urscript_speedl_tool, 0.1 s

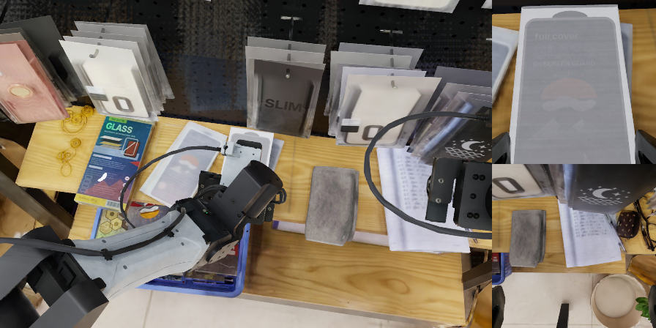R 267 501 189, 6 88 46, 99 -1 -12, 98. L -8 767 301, 13 74 66, 98 -1 -18, 83. Camera 802, 0 91 40, 100 0 0

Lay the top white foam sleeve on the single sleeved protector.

speedl(in_tool([0.000, 0.000, 0.000, 0.00, 0.00, 0.00]), a=5) # right
rq_move(0) # right
speedl(in_tool([-0.010, 0.021, 0.005, 0.01, -0.02, -0.02]), a=5) # left
rq_move(47) # left
